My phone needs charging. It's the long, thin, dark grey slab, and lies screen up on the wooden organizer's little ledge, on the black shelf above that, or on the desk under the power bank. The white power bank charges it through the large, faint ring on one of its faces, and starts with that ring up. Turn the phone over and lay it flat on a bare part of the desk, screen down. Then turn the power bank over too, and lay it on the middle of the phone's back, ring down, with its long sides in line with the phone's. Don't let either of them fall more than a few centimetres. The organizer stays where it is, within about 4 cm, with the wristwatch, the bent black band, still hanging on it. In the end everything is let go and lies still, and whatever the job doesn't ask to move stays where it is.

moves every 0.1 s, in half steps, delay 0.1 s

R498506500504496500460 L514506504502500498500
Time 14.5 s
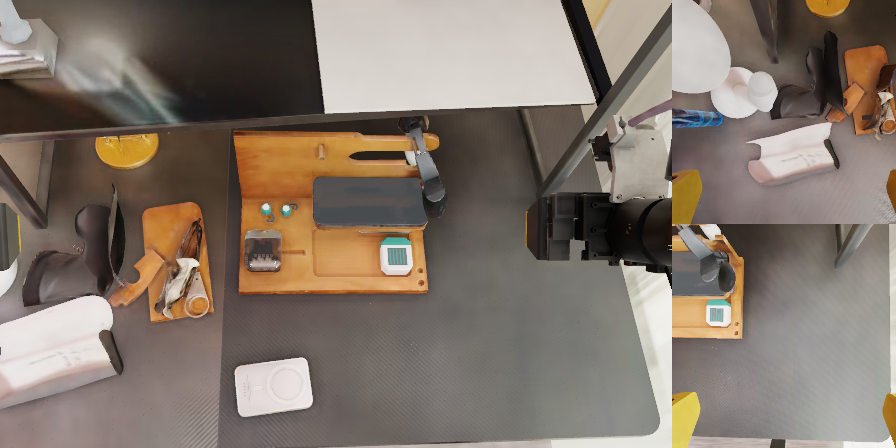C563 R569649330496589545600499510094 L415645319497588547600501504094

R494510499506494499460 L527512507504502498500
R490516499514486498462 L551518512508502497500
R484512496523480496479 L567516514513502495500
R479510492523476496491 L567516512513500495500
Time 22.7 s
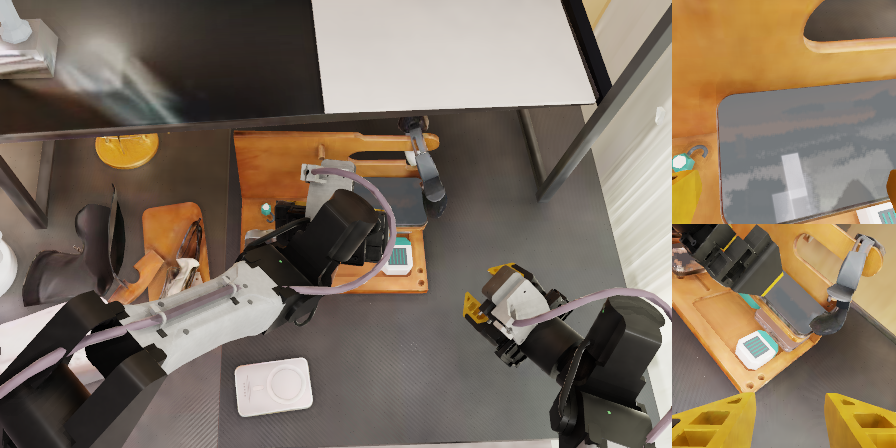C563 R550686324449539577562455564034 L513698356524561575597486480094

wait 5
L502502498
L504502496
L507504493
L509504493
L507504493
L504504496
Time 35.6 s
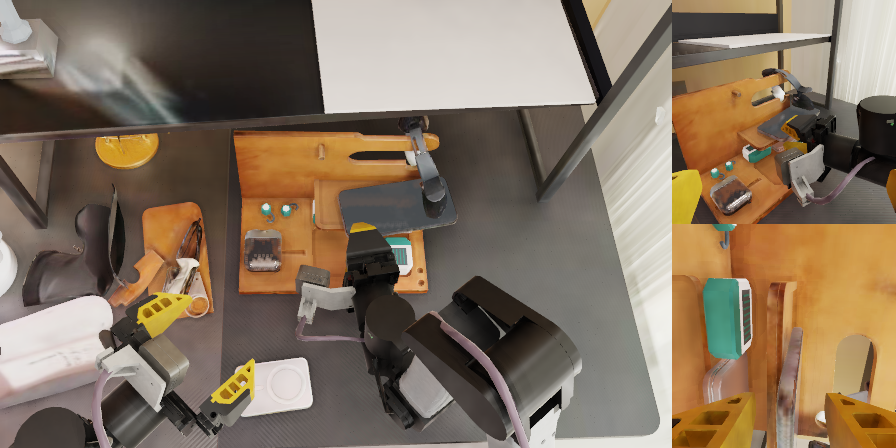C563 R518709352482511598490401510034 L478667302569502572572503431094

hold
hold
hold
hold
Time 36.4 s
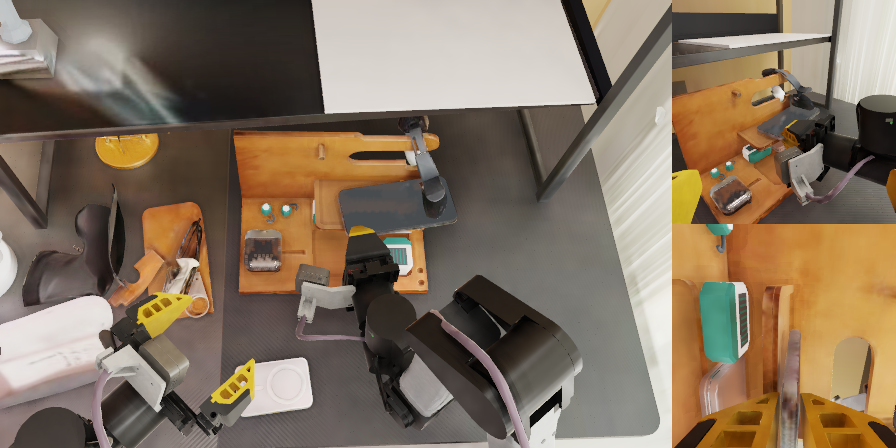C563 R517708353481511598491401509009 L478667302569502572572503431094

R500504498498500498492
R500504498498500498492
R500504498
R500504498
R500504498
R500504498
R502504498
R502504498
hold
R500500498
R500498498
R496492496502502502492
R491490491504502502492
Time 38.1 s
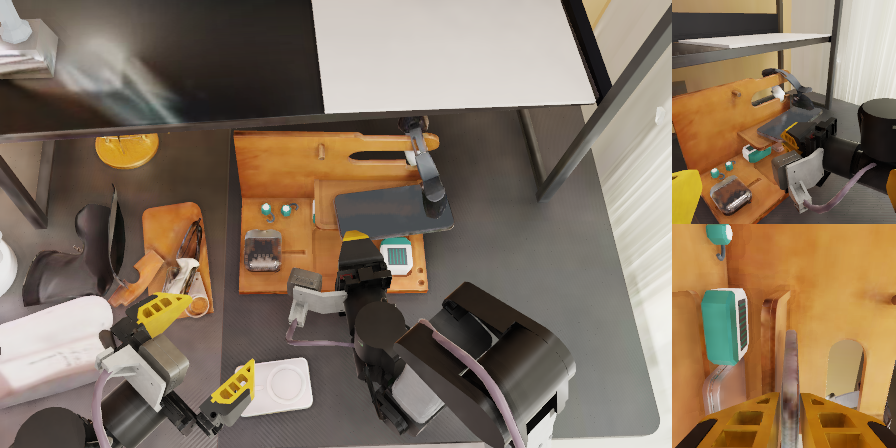C563 R515707350484510598491401508009 L478667302569502572572503431094

R458492441502502502492
R468486440504506502492
R485466438504506504492
R497444435504506504492
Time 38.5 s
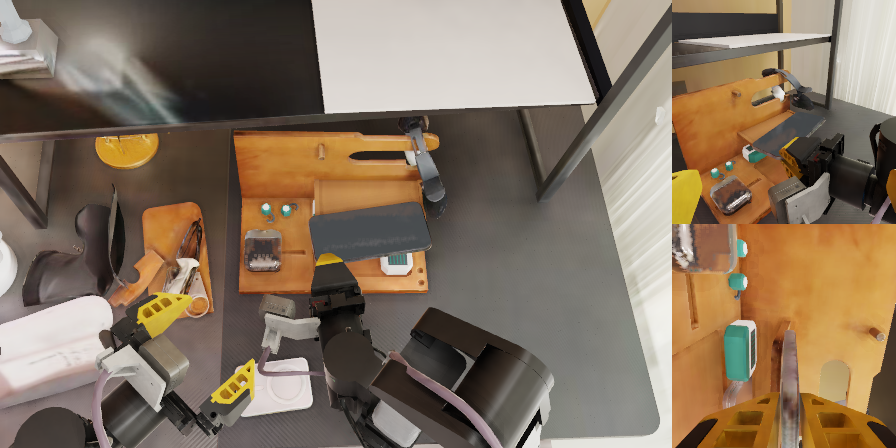C563 R505707339483510598487401508009 L478667302569502572572503431094

R509444453503506508492
R516422464508508517492
R520406466508510519492
R520400462508508519492
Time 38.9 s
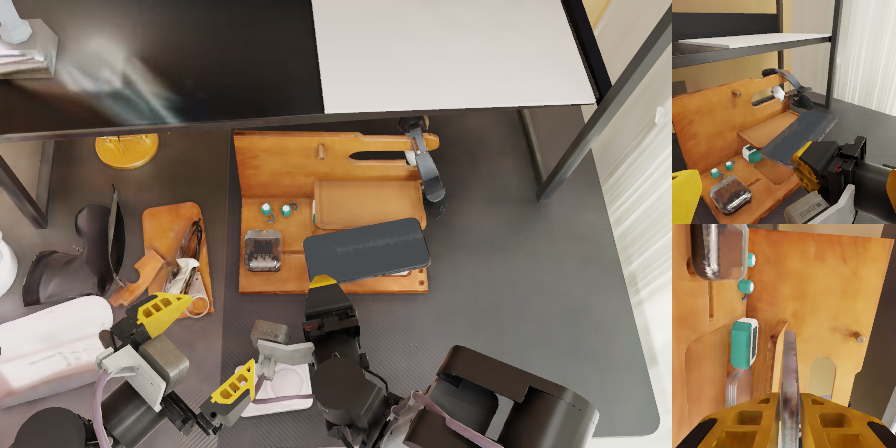C563 R506703332483514598482402511009 L478667302569502572572503431094

R518394466507506531492
R517400470502504536492
R513414477495500548492
R504420486491496559492
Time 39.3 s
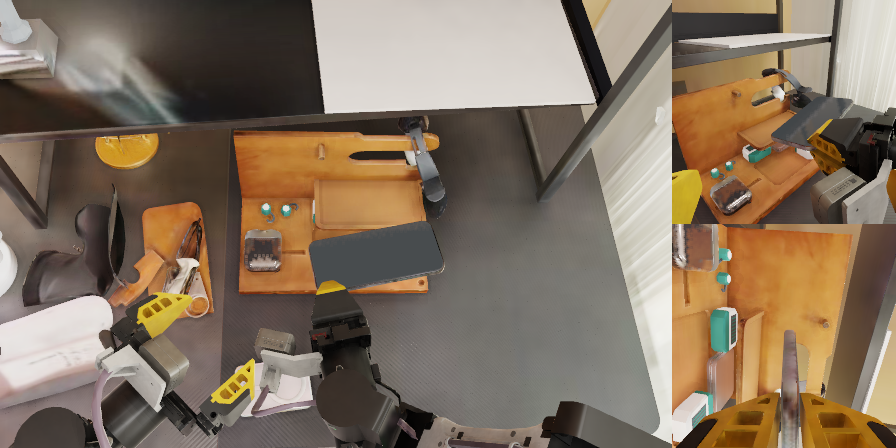C563 R508693326482516597485402513009 L478667302569502572572503431094

R491426493488492569492
R478424498486488573492
R474418499486488575492
R474412501485488577492
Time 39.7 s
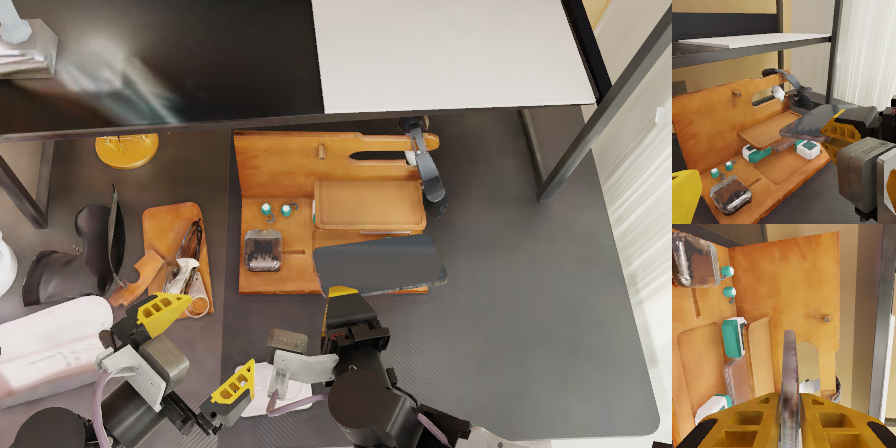C563 R507688322475523594506403526009 L478667302569502572572503431094

R474412501485488577492
R474412501486488575492
R474412499486486575492
R474410499484486573492
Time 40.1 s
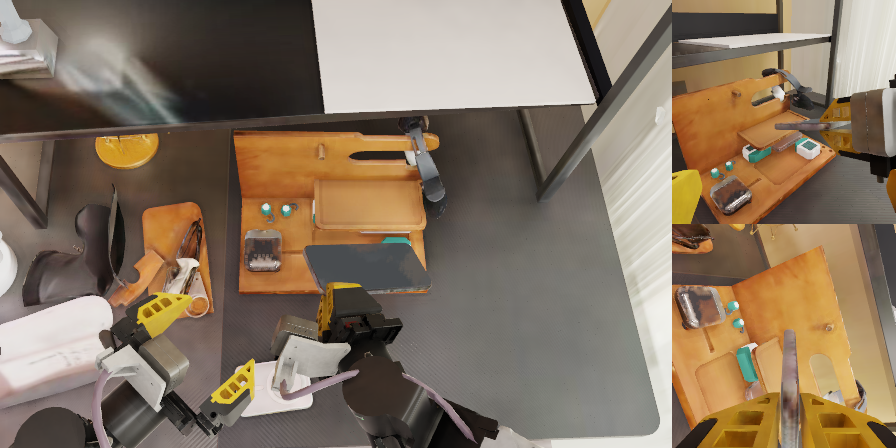C563 R505683321466526590526410536009 L478667302569502572572503431094

R474410497484486573492 L504500502
R472406497484486573492 L509500507
R474406495484484573492 L525502525
R476404495484484573492 L538508540
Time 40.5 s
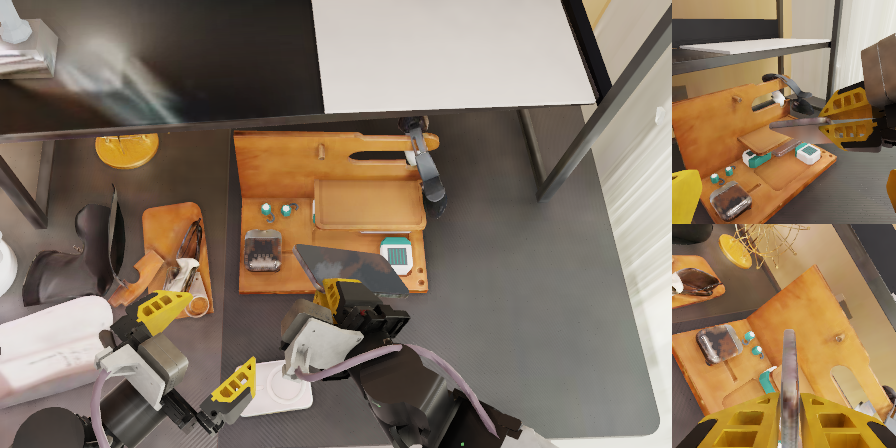C563 R502678319455528585545425548009 L479665303569500572572503431094

R480414496492488557492 L530510534495500506500
R478412496492488557492 L527496529
R480410496491486559492 L527470529
R482402496489486565492 L521464525506500497500
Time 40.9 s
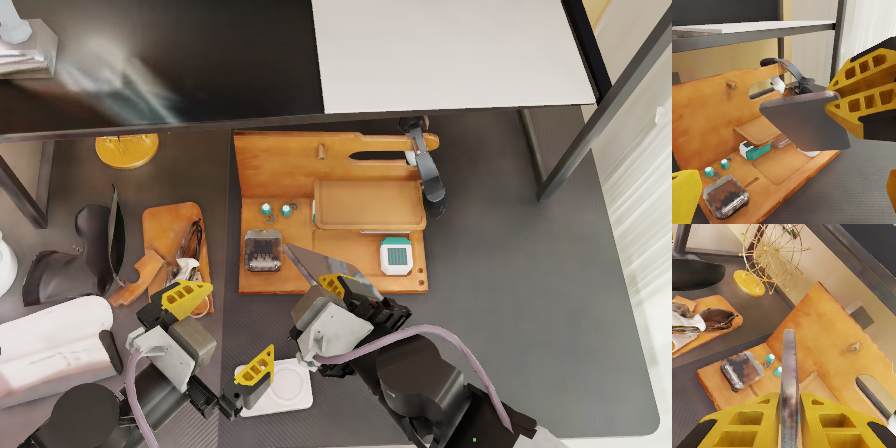C563 R500674318446527580557441558009 L483670308569505572572503431094

R481396492486484569492 L512474515
R479392492488484569492 L507472507
R481394492491484565492 L508468505507500495500
R483400492494486558492 L505468507507500495500
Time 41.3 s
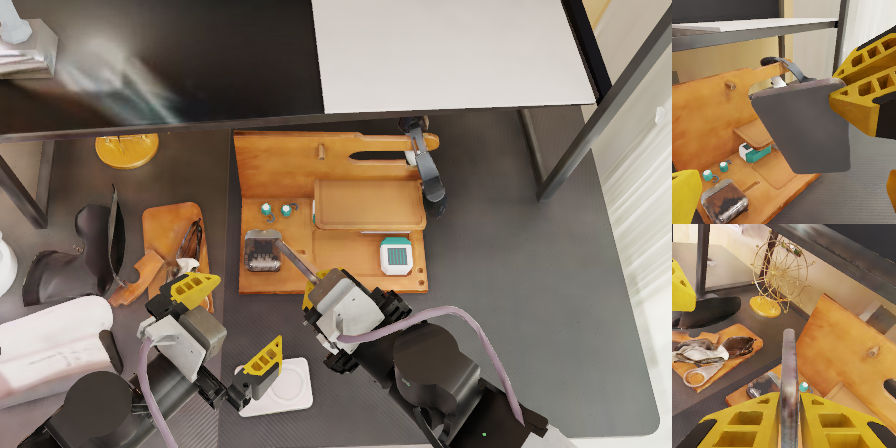C563 R498669318438523575565462566009 L485671310569507572572503431094

R487404492496488552492 L508470505506502497500
R489402493496488552492 L506476503
R491402493498490550492 L504486502
R491404493499490546492
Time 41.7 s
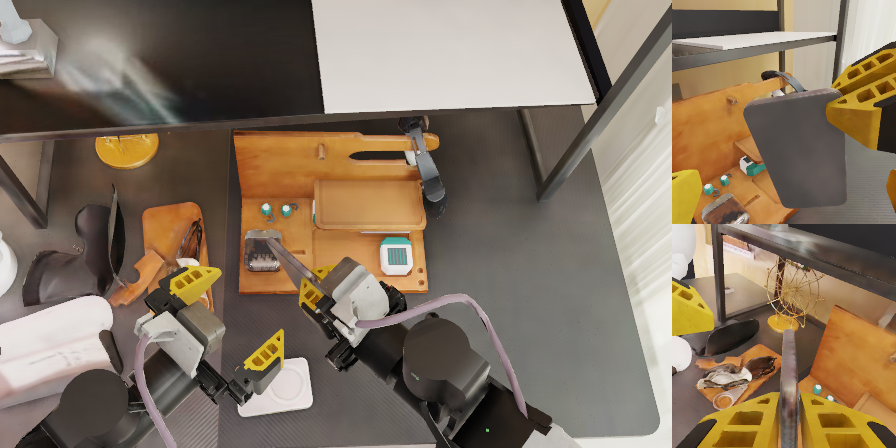C563 R496664317432518571568479571009 L485667311569503572572504431094

R493408493501492542492
R496412496506494537492
R498416496509496531492
R500422498511496525492
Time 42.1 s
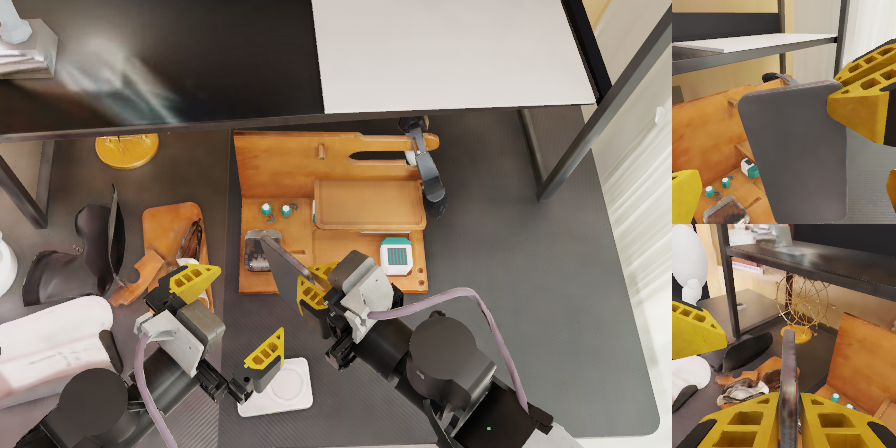C563 R496661316429515569568490573009 L485667311569502573572504431094

R500424498511498523492
R500424498512498521492
R500424498514498522492
R500432498512498519492
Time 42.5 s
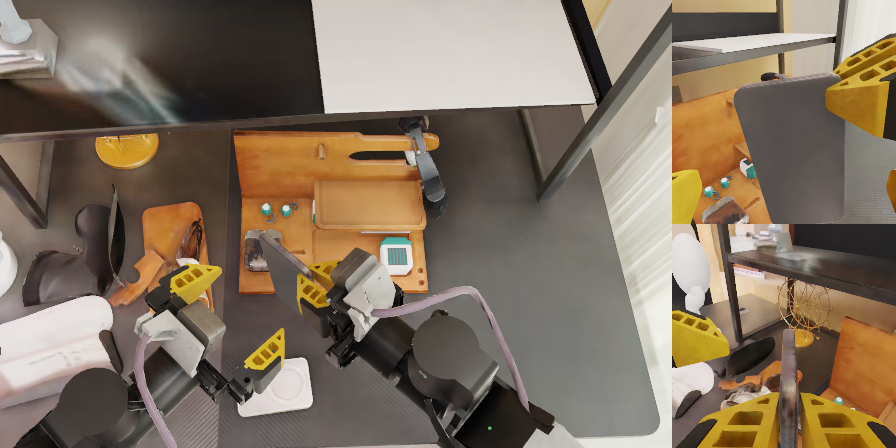C563 R495658316428512568568492573009 L485667311569503572572504431094

R500458498507498511492
R500486500
hold
hold
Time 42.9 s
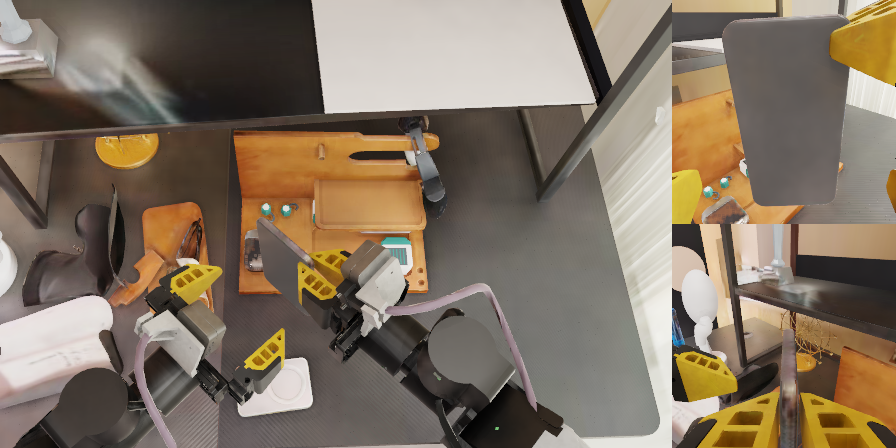C563 R495651316427504568568493573009 L486667311569503572572504431094

hold
L509502511498500498500
L518504520
L527504531
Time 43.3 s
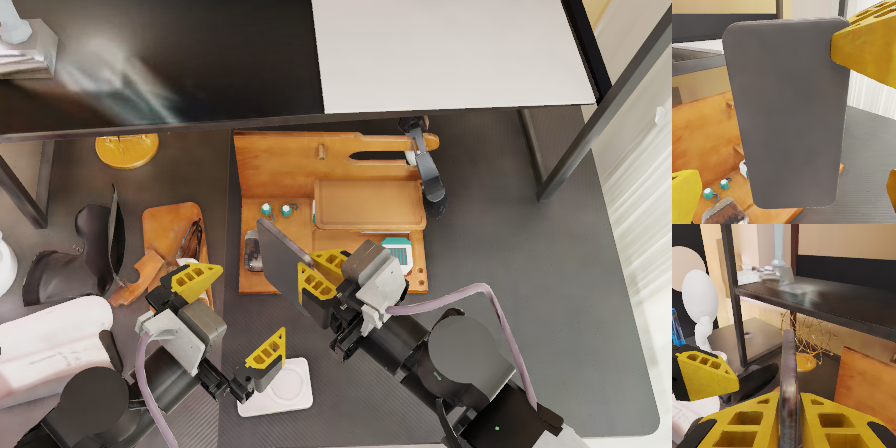C563 R495651316427504568568493573009 L486666312569502572572504431094

L528504533496498498500
L527504529
L521496525499498494500
L516498520499498494500
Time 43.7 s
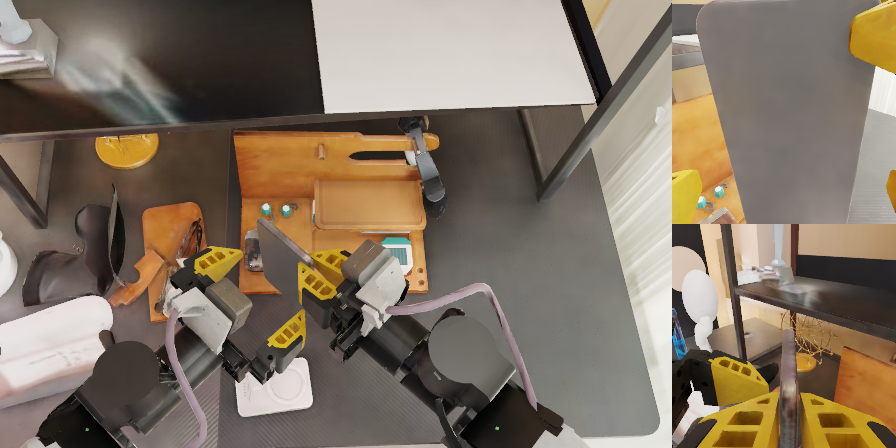C563 R495651316427504568568493573009 L491668317569504572572504431094

L512502515
L511502513
L511500513
L511500511
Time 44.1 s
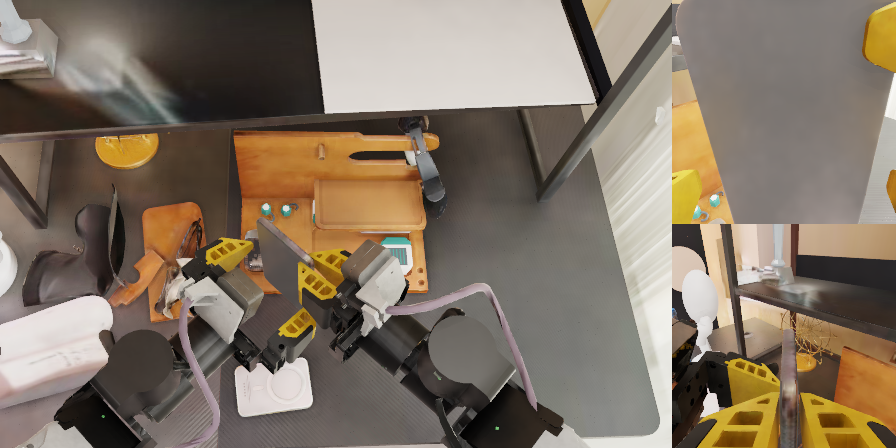C563 R495651316427504568568493573009 L494669320569504572572504431094

L509500511
L507502509
L504502504
hold
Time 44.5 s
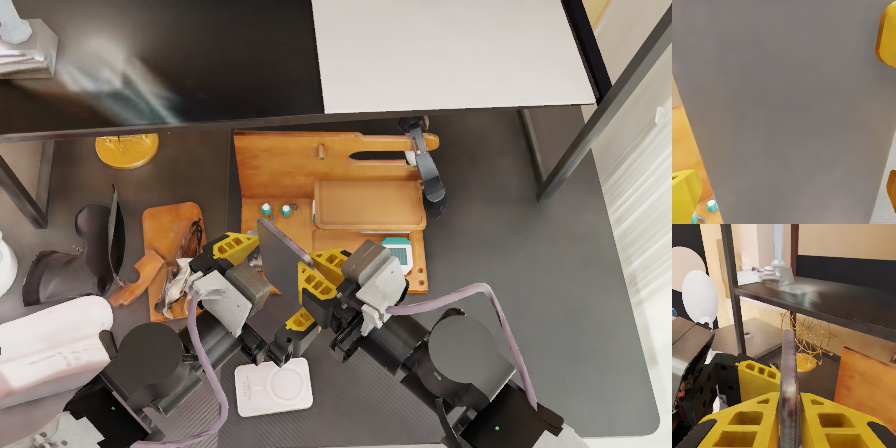C563 R495651316427504568568493573009 L495669321569504572572504431094

hold
hold
L500498500496498496468
L500500500496498498468
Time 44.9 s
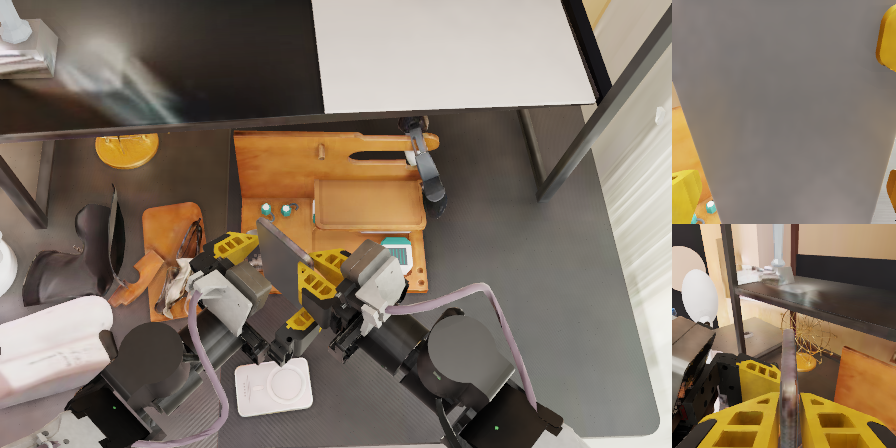C563 R495651316427504568568493573009 L496669321569503572572503431086

L498500502498498498485
L498500502498498498485
L498500502498498500485
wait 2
L498500502
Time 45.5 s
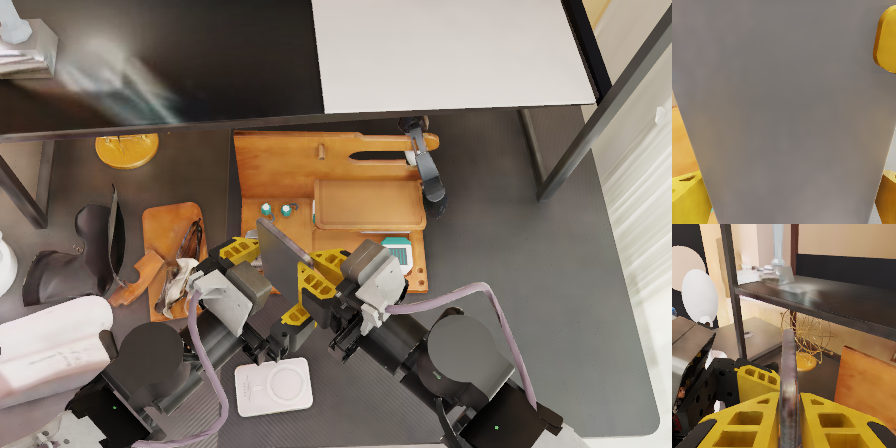C563 R495651316427504568568494573009 L496669321570504572572503430078

L498498502
L498498502
L496498502
L496498502
L498498502
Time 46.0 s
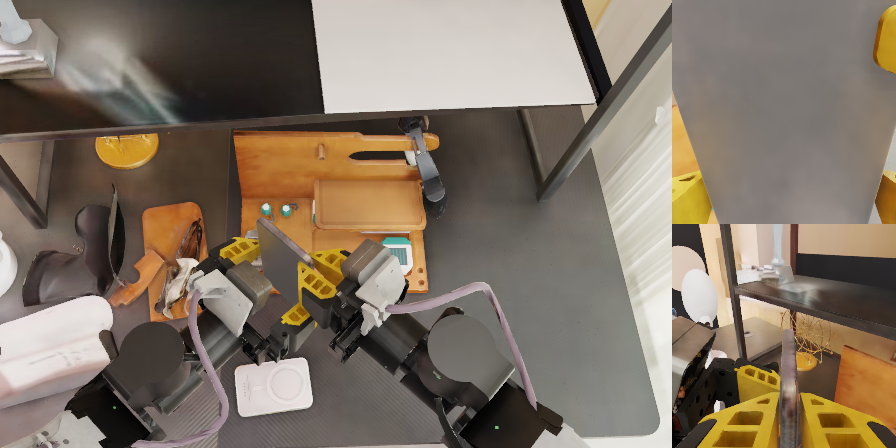C563 R495651316427504568568494573009 L496669321570504572572502430078

R500500498502500500526
R500500498502500500526
R500502498500500500518 L500496500
R500508498 L504492496506504499490
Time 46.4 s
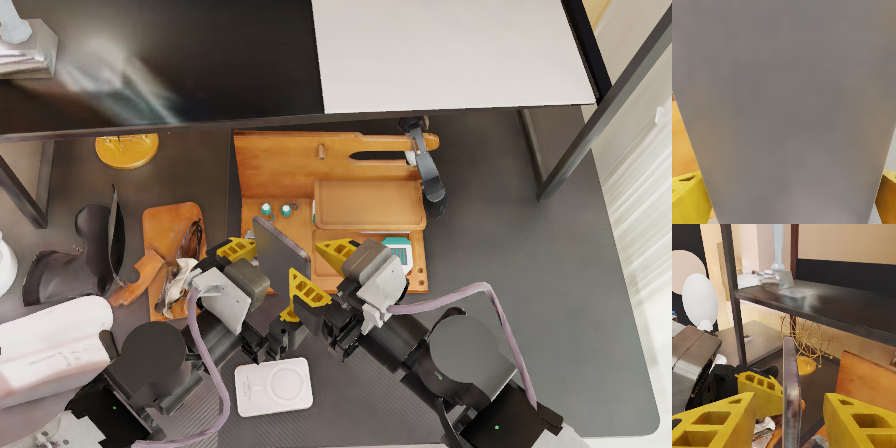C563 R495650316427503568568493573034 L495670322567506574574500433078

R500508498 L507492495506506501490
R500508498 L507496495504506502490
R511508489 L507502495502506502490
R522510480 L505502494502506502490
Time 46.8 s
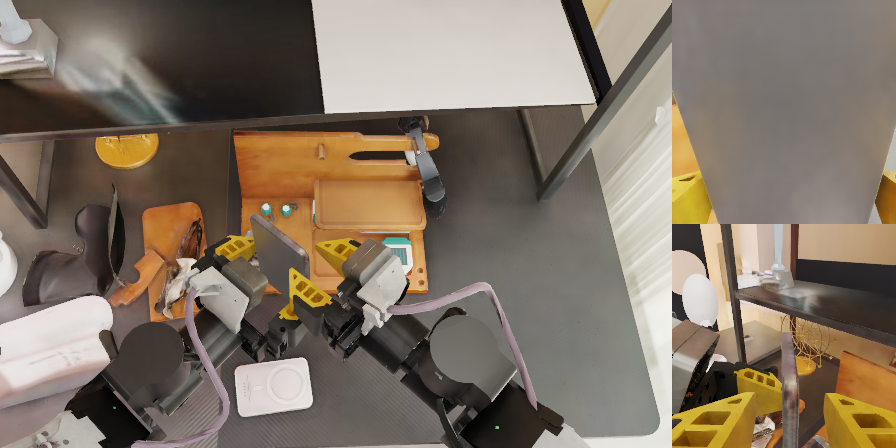C563 R496650316427503568568493573034 L495669322567504574574500433078

R549512475496500498540 L505502494
R567528475491500493540 L504502496
R563536481491500491538
R560536489489496491521
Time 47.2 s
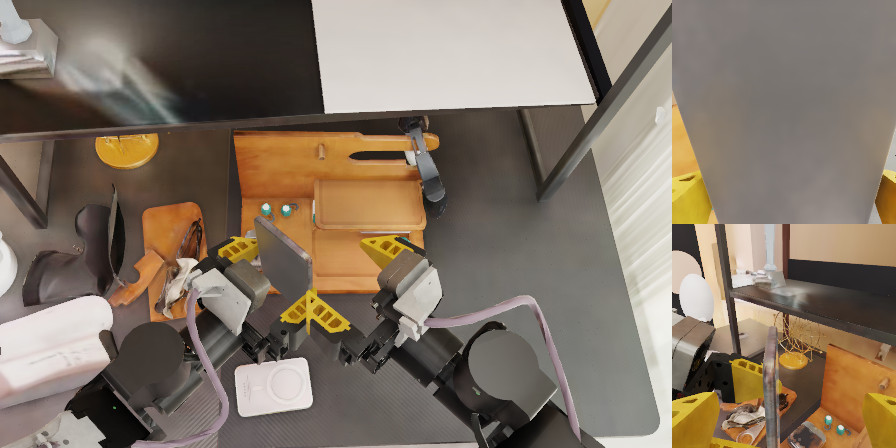C563 R505648313429503570570493571079 L495669322569504572572501431078

R563546497485494486510
R570546500485492486500
R539530492491486491500
R534522488493482493500 L500504500500500502490
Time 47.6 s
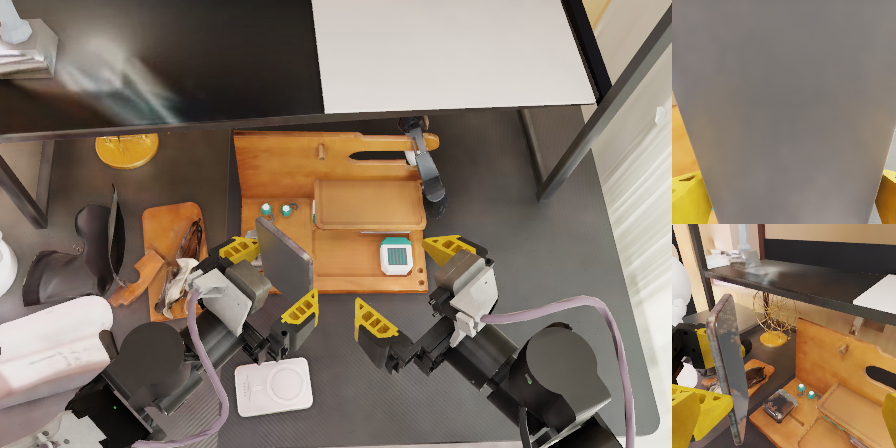C563 R519652314433511573573494568094 L496669322569504572572501431078

R543526491489484491500 L502506500497500506490
R563518495491486489500 L504508498497502508490
R536502488499482494500 L504504498
R532500487499478492500 L512498497499504508490
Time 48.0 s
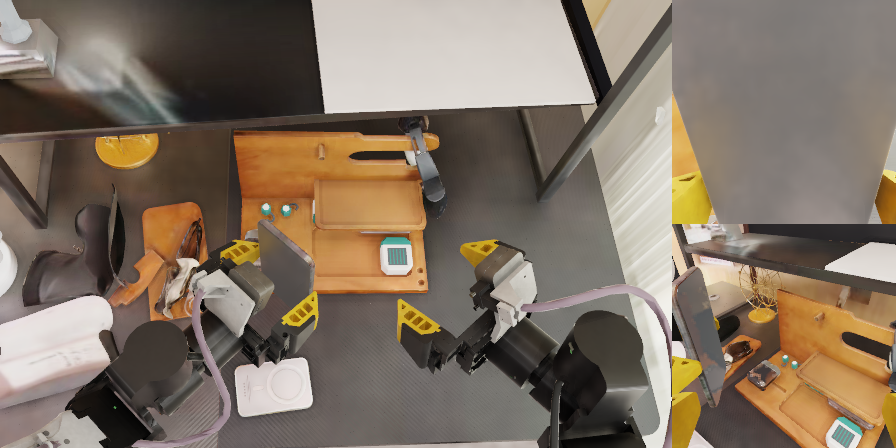C563 R532656316435520573574495567094 L496672321569508572572503430078

R543510491493480491500 L519504494494506513490
R564514501493484489500 L523502494494510517490
R538502498503482492500 L521484494501508508490
R536496498509480491500 L525478493503510508490
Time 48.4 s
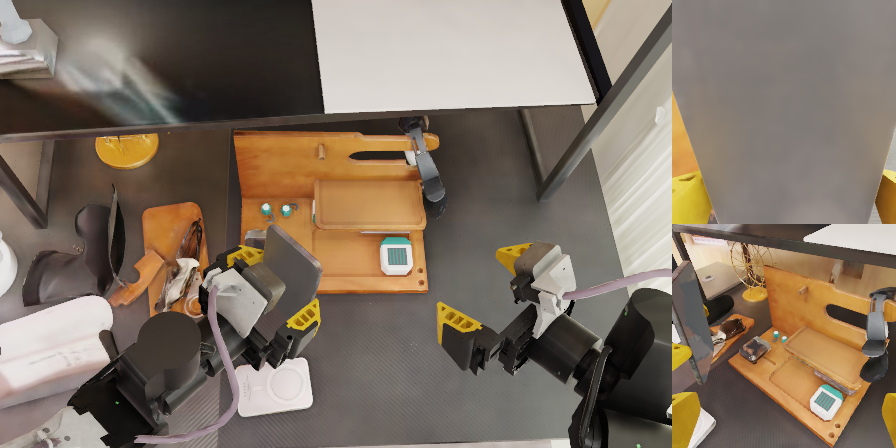C563 R541660316435530570573500568094 L497677321569519570570505429078

R549500497505482489500 L529488489498512514490
R570504506506484487500 L531494489496514520490
R549498510516484486500 L527486491499512512490
R553496514524484481500 L529486491498512514490
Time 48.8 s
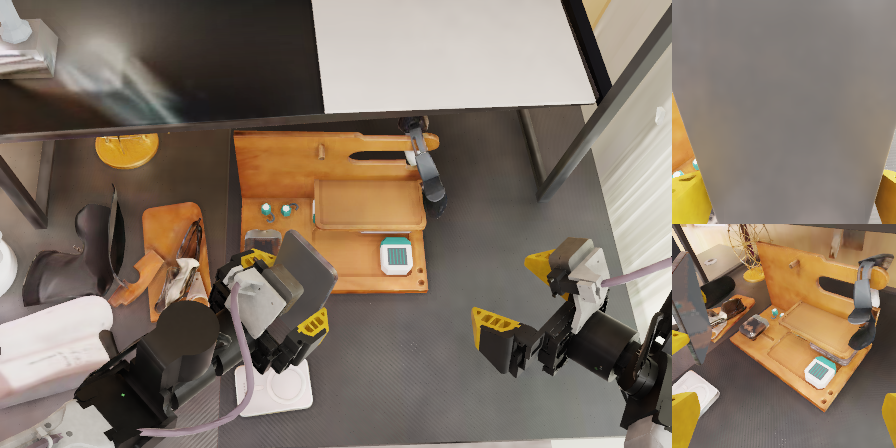C563 R551662316434538564571507570094 L499679320570530565566509425078

R559498509516486482500 L533498490496514520490
R569500514514490483500 L535504490494516519490
R562506517516490482500 L540510488493518525490
R549506512514490483500 L544516487490520531490
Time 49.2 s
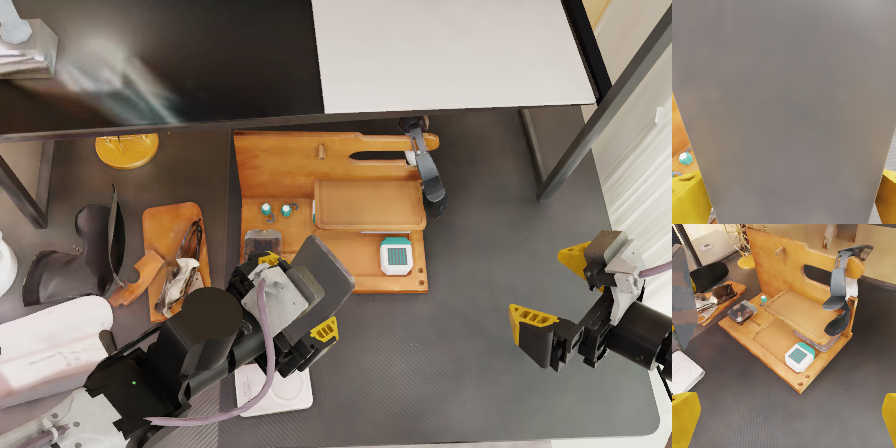C563 R561663317433542562569503572094 L503682319569543558560512421078

R529504507511492487500 L550518485488522535490
R516506504507496493500 L550516487488522535490
R506504501 L550516487490522533490
R504502500 L550518487490522533490
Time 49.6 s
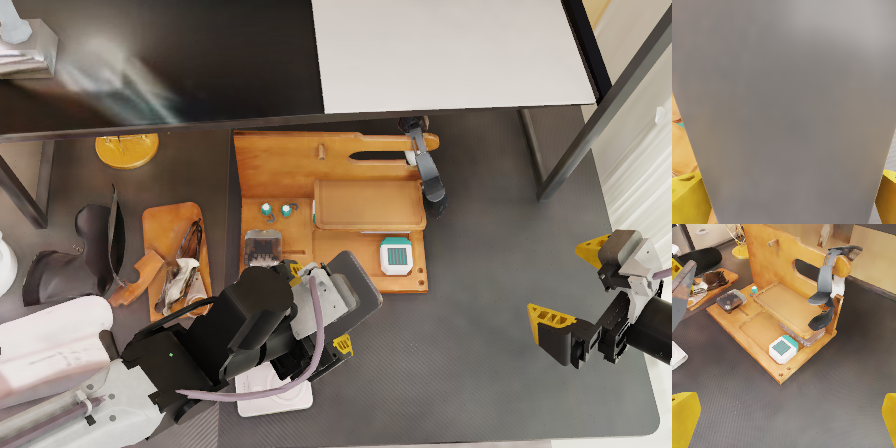C563 R565664318434543562566495575094 L509688317562564545548514413078

R504502500 L550522485488522535490
R504502500 L548524487488520535490
L547522489488520535490
L546524489488520537490
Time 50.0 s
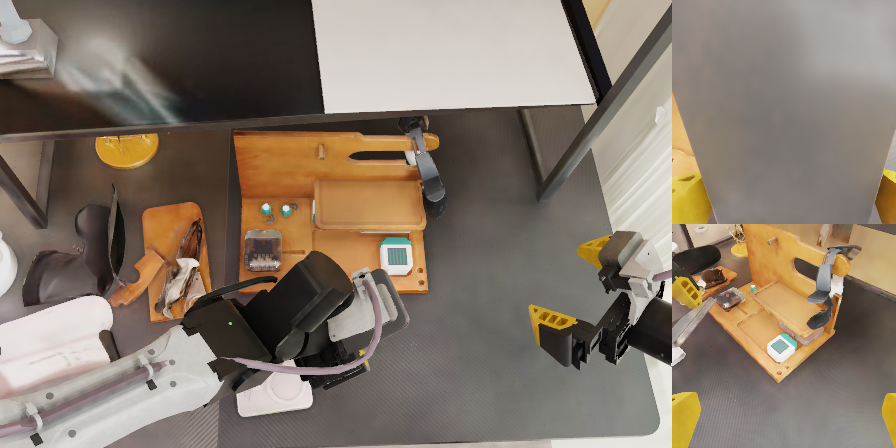C563 R566664318434543562566494575094 L515694314550581530534513407078

L545526491488520537490
L545528491490520537490
L543528491490520537490
L541530491490520537490
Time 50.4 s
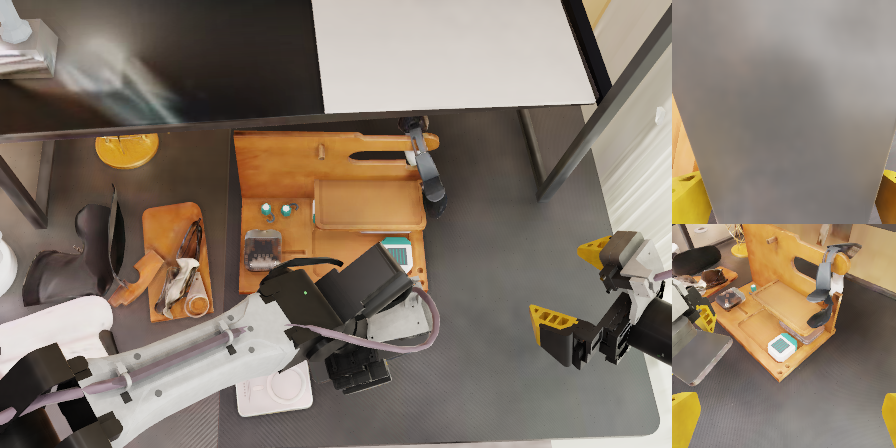C563 R566664318434543562566495575094 L522700312533593515521509403078

L541532491490520537490
L539534490488520539490
L537536490490520537490
L535538492490518533490
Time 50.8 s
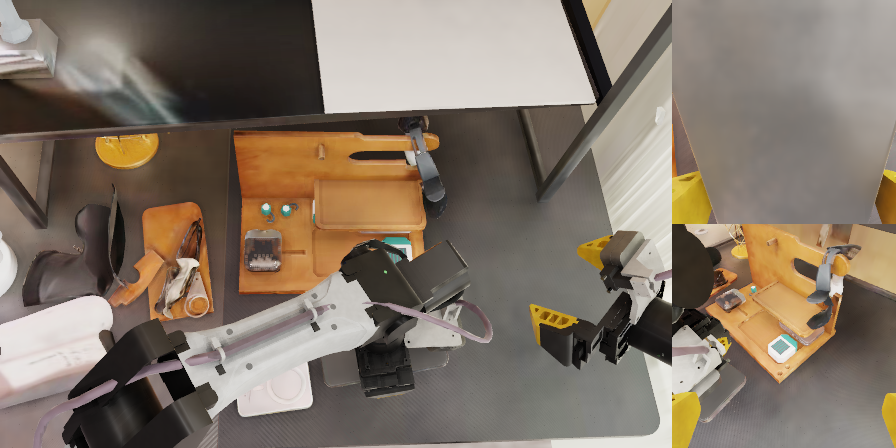C563 R566664318434543562566495575094 L529706310512599502510501400078

L523540494495514524490
L514540498498510514490
L500532496501506512490
L496526496501504510490
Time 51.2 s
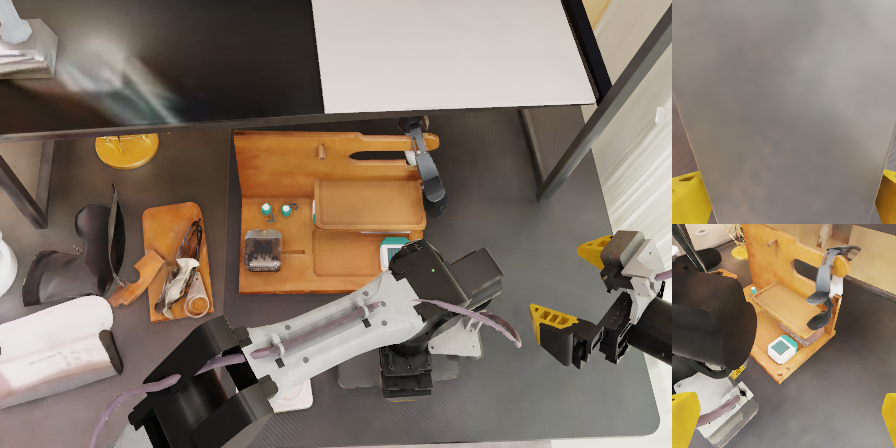C563 R566664318434543562567495574094 L534713310502600498503498400078

L495522493501502508490
L495522493501502506490
L493524491501502508490
L487528489501502510490
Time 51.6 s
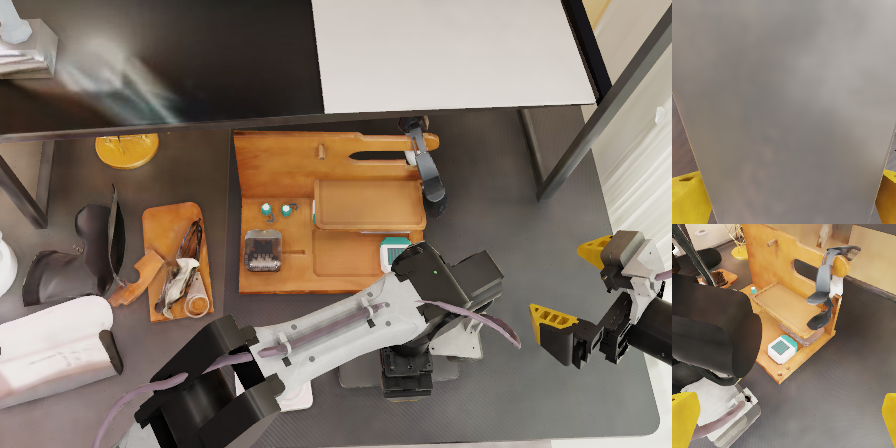C563 R566664318434543562567495574094 L535715311502600498503498400078

L483534486499502512490
L481538486499502512490
L481534486499502512490
L479530486499502512490
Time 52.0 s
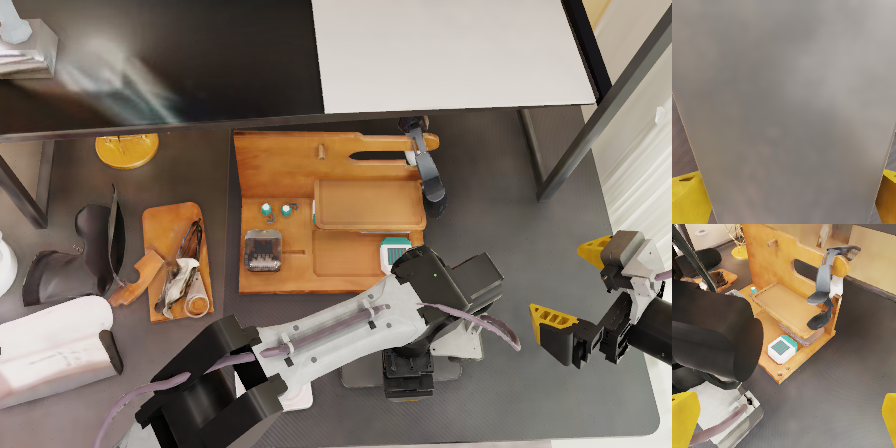C563 R566664318434543562567495574094 L536717311503600499502499400078

L481524486499502512490
L481520486499502512490
L481518486499502512490
L481518486499502512490
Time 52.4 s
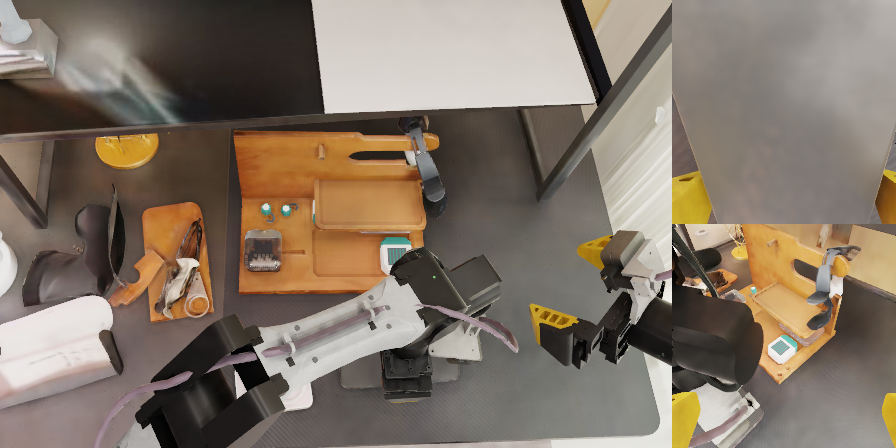C563 R566664318434543562567495574094 L536718311502600499502499400078

L483518488497502512490
L489512493497500508490
L494510497
L498506500
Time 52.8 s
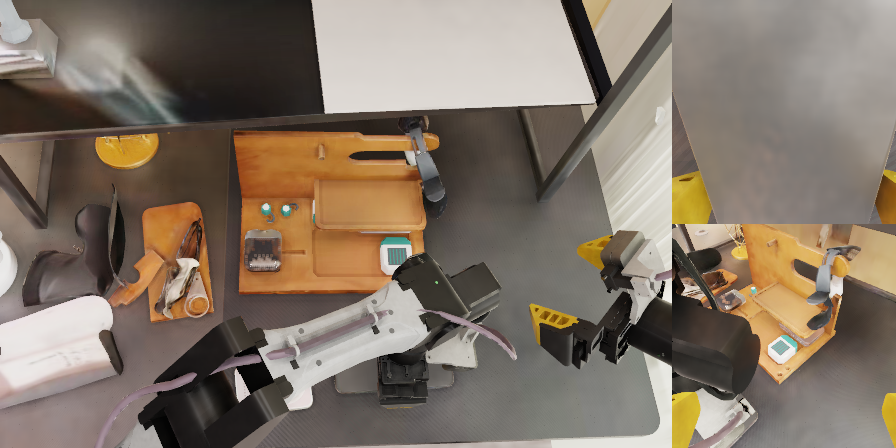C563 R566664318434543562567495574094 L534720309498600498501498400078

L498504500
L498504500
L498504500
L500504502
L498504500
L500504502
L500504500
L500504502
L500504502
L500504502
L500504502
L500504500500500500517
L500504500500500500517
L498504500500500500512
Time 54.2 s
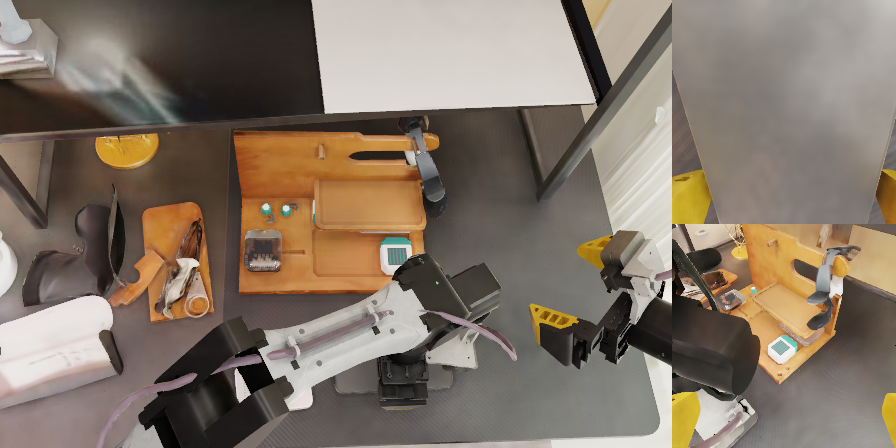C563 R566664318434543562567495574094 L534720309498600498501498400087

L498504500
L498504500
L498504500
L498498500
L500494500
L504478500502500496500
L506464503505500492500
L496446502505500491500
L484426500505498491500
L456420493505496491500
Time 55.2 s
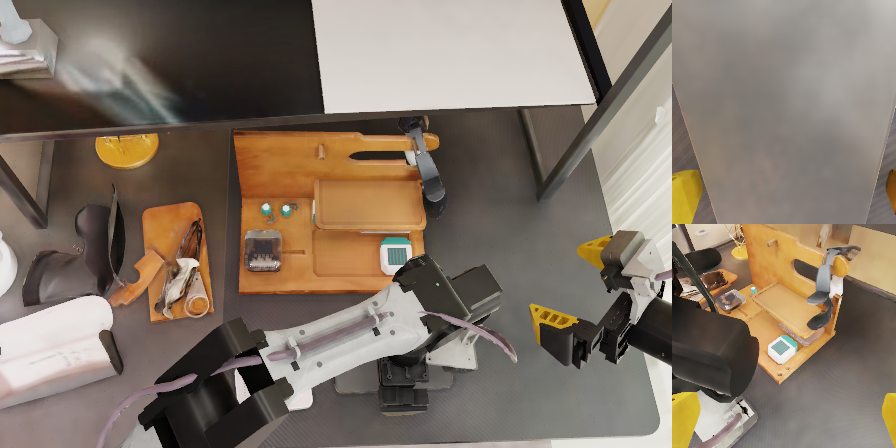C563 R566664318434543562567495574094 L533720309498600498501498400093

L439416491505496491500
L438416495507494489500
L434426499507494489500
L430438496505494491500
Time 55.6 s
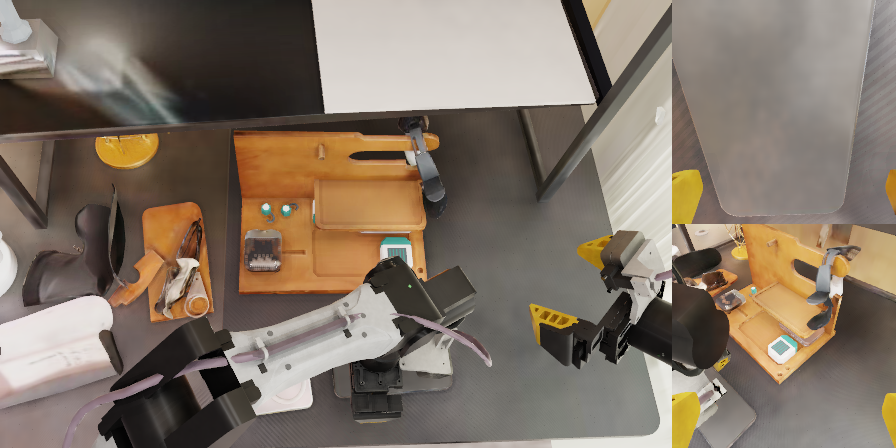C563 R566664318434543562567495574094 L522714305496600497503497400093

L420444493505494492500
L446448498505496491500
L446448496507496489500
L438450493507498491500
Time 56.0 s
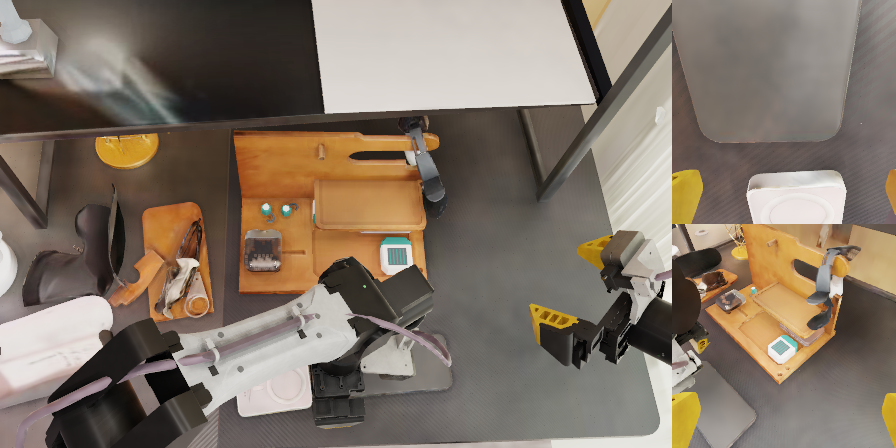C563 R566664318434543562567495574094 L511713303495600496507496400093

L425452490505496492500
L446452498507498491500
L456458501507498491500
L460462500507498491500
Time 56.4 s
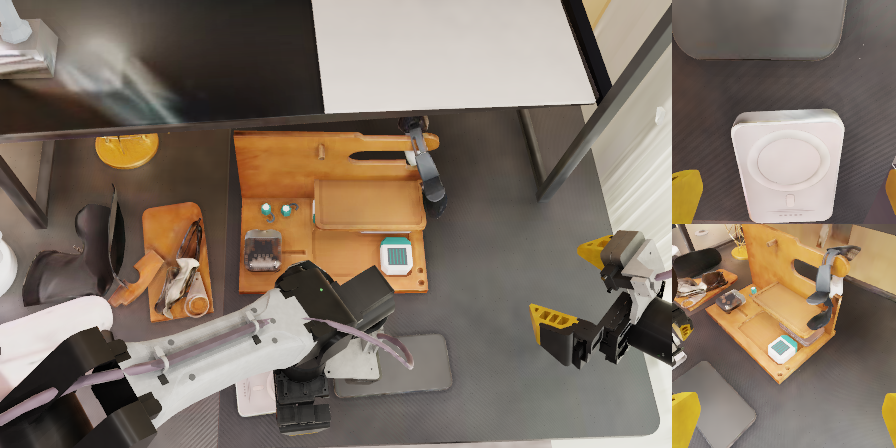C563 R566664318434543562567495574094 L500711301494600495509496401093

L458464499505498491500
L466464500507498491500
L474466501507500491500
L480468502507500491500
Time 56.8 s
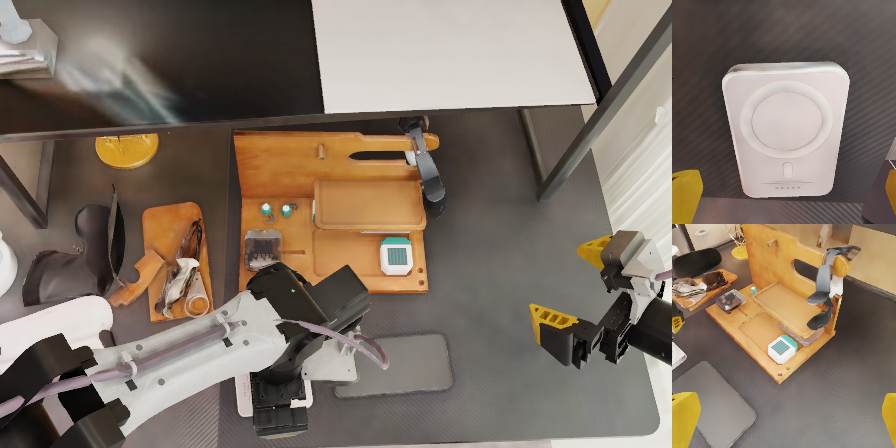C563 R566664318434543562567495574094 L493710300493600494511495401093

L483468504507500491500
L485468504507500491500
L485470504507500491500
L486472502507500491500
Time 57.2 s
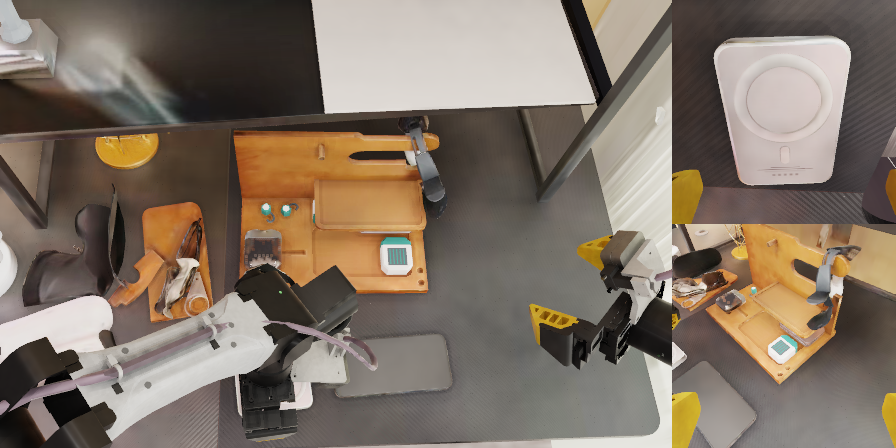C563 R566664318434543562567495574094 L490710299493600494511495401093

L486472502507500491500
L491472505509500489500
L495470506509500489500
L499470506507500491500
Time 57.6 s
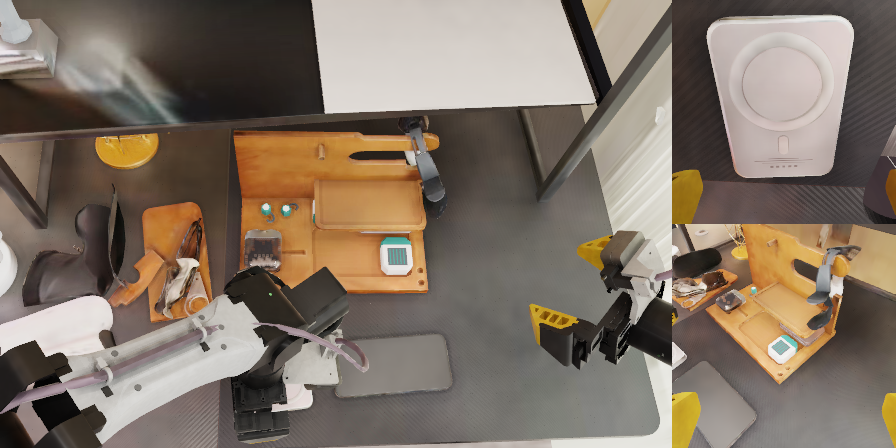C563 R566664318434543562567495574094 L488710299493600494512495401093

L499470506507500491500
L499470506507500491500
L499470506507500491500
L499474506507500493500
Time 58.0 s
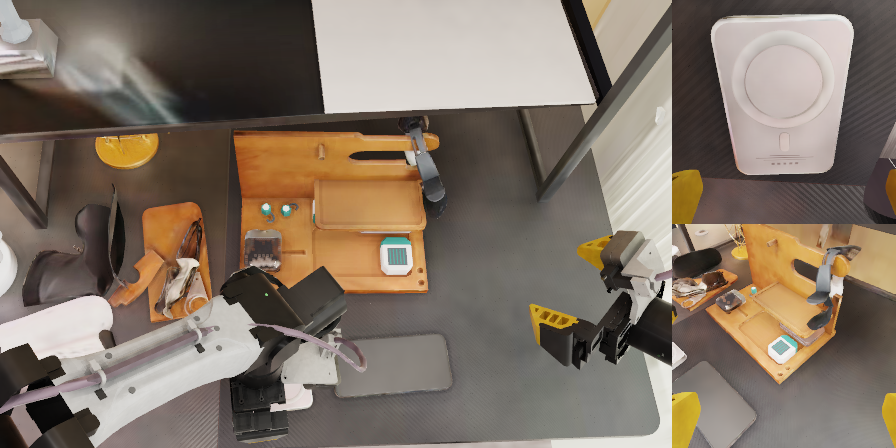C563 R566664318434543562567495574094 L488709299494600495512496401093

L500486502
L498496500
hold
hold
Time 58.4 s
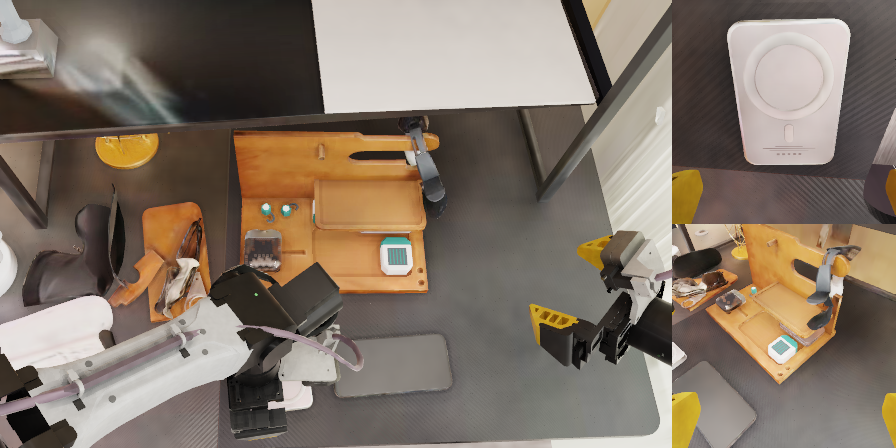C563 R566664318434543562567495574094 L488707299497600497511498401093

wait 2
L502508502
L504518502500502500500
L506532505
L504542502
